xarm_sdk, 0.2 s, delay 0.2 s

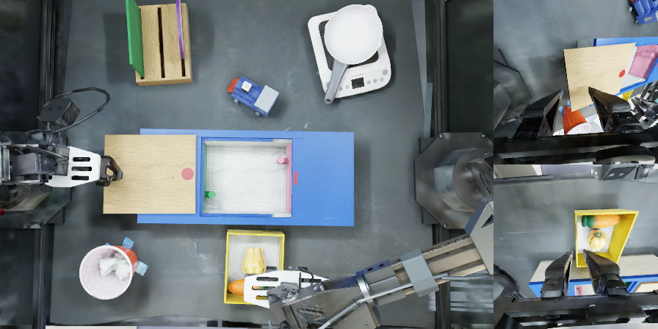R -178 -78 89, 1 -1 -100, 4 100 -1, 21. L 8 258 117, 0 -36 -93, -2 -93 36, 50. Camera -17 -1 848, 6 -1 -100, 0 -100 1
right.set_servo_cartesian([-178.1, -77.9, 88.9, -179.5, 0.5, 177.4])
right.set_gripper_position(292)
left.set_servo_cartesian([8.4, 258.0, 117.5, 158.9, -0.4, -1.2])
left.set_gripper_position(707)

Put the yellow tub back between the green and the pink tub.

right.set_servo_cartesian([-179.1, -77.7, 78.0, -179.9, 0.2, 177.6])
right.set_gripper_position(282)
left.set_servo_cartesian([10.3, 260.0, 112.4, 160.5, -0.6, -1.0])
left.set_gripper_position(717)
